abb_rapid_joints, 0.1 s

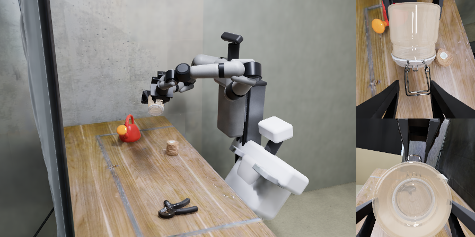R joints -9 56 -22 -129 42 -7 -43, 418 -5 294, 17 98 6, 97 -18 18, 79. L joints 29 127 64 -117 74 5 -69, 437 114 330, -4 -64 -77, -97 22 -13, 36. Camera 942 1686 845, -34 -88 -34, -93 36 0
T_ROB_R: MoveAbsJ [-9.2,55.5,-22.2,-129.2,41.8,-7.4,-43.3], vmax, fine, tool0;
T_ROB_R: g_MoveTo 78.8;
T_ROB_L: MoveAbsJ [28.7,127.5,64.2,-117.1,74.4,5.0,-69.5], vmax, fine, tool0;
T_ROB_L: g_MoveTo 35.8;

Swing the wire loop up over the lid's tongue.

T_ROB_R: MoveAbsJ [-9.3,55.5,-22.2,-129.2,41.9,-7.4,-43.3], vmax, fine, tool0;
T_ROB_R: g_MoveTo 38.6;
T_ROB_L: MoveAbsJ [28.7,127.5,64.2,-117.0,74.4,4.8,-69.5], vmax, fine, tool0;
T_ROB_L: g_MoveTo 31.0;
